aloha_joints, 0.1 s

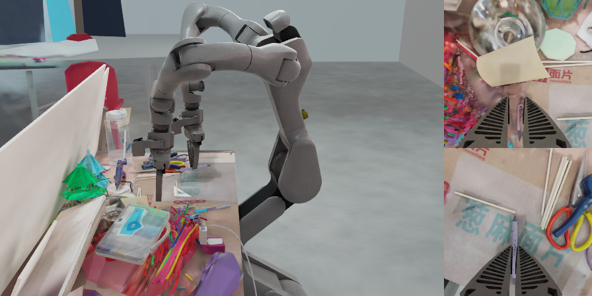R joints 57 -54 -159 -142 146 -21 -48, 122 -202 58, -1 -1 -100, 30 -95 0, 8. L joints -38 32 130 -116 -170 11 55, 267 71 63, 7 0 -100, -7 -100 0, 29. Base. Camera 274 1745 845, -13 -93 -34, -99 14 0
[-0.663, 0.551, 2.272, -2.019, -2.960, 0.188, 0.956, 0.24, 0.992, -0.942, -2.768, -2.475, 2.553, -0.362, -0.843, 0.07, 0.000, 0.000, 0.000]

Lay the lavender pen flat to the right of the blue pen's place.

[-0.656, 0.557, 2.282, -2.069, -2.961, 0.147, 0.958, 0.24, 1.011, -0.986, -2.839, -2.552, 2.469, -0.340, -0.863, 0.04, 0.000, 0.000, 0.000]
